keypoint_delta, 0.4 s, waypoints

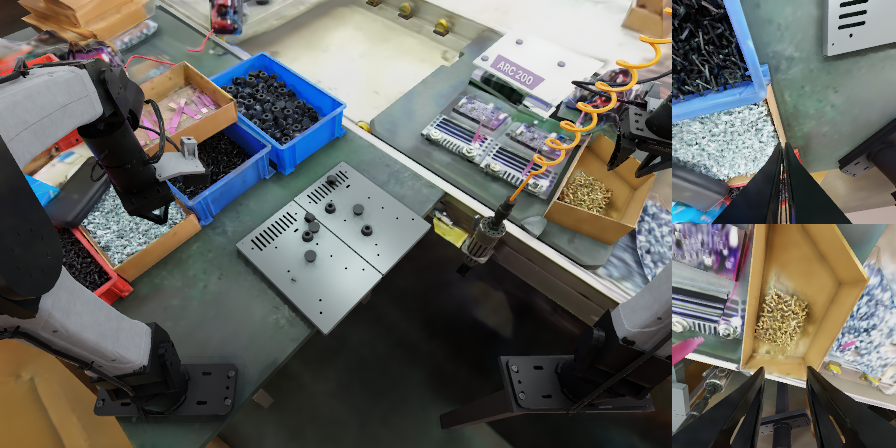R 518 486 435, -1 100 -1, 93 1 -37, 44. L -294 509 341, 0 100 -6, 58 -5 -81, 5. Camera 614, 0 84 54, 100 0 0

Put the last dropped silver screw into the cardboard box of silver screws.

R500500500496500501504500498 L473512516498502518502500509
